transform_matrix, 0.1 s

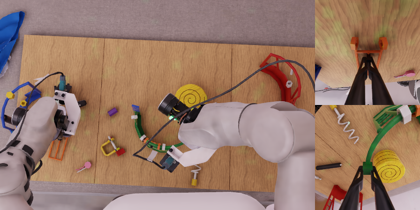R 241 -50 134, -2 0 -100, 66 75 -2, 11. L 259 247 34, -18 4 -98, -25 -97 1, 4. Camera 141 26 1058, 18 0 -98, -3 -100 0
right matrix: -0.755 0.656 -0.024 0.241 0.656 0.755 -0.004 -0.050 0.016 -0.018 -1.000 0.134; gripper: 0.011
left matrix: 0.950 -0.253 -0.185 0.259 -0.251 -0.967 0.037 0.247 -0.188 0.011 -0.982 0.034; gripper: 0.004

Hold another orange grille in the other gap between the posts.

right matrix: -0.754 0.656 -0.024 0.240 0.656 0.754 -0.003 -0.050 0.016 -0.018 -1.000 0.134; gripper: 0.000
left matrix: 0.950 -0.251 -0.186 0.259 -0.248 -0.968 0.040 0.248 -0.189 0.008 -0.982 0.038; gripper: 0.000
